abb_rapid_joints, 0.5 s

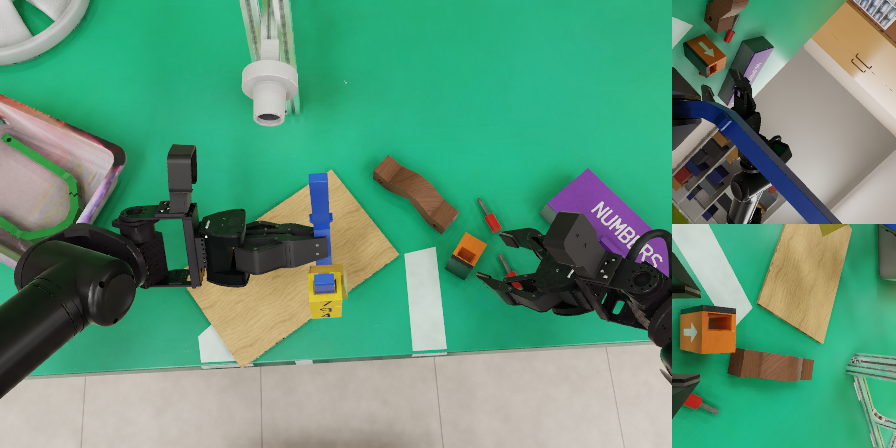R joints -21 -64 50 -101 -43 19 24, 463 -227 69, 44 62 -65, 83 -56 1, 61. L joints -54 38 -89 -68 95 9 -58, 467 16 160, 1 -100 0, -71 -1 70, 12. Camera 207 4 978, 33 -1 -94, -4 -100 0
T_ROB_R: MoveAbsJ [-21.3,-64.2,49.9,-101.5,-43.3,18.8,23.8], vmax, fine, tool0;
T_ROB_R: g_MoveTo 61.1;
T_ROB_L: MoveAbsJ [-54.4,37.5,-89.0,-68.4,95.1,9.2,-58.0], vmax, fine, tool0;
T_ROB_L: g_MoveTo 12.1;

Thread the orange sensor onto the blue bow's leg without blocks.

T_ROB_R: MoveAbsJ [-23.2,-56.2,51.8,-96.1,-40.4,20.4,22.7], vmax, fine, tool0;
T_ROB_R: g_MoveTo 30.6;
T_ROB_L: g_MoveTo 0.0;
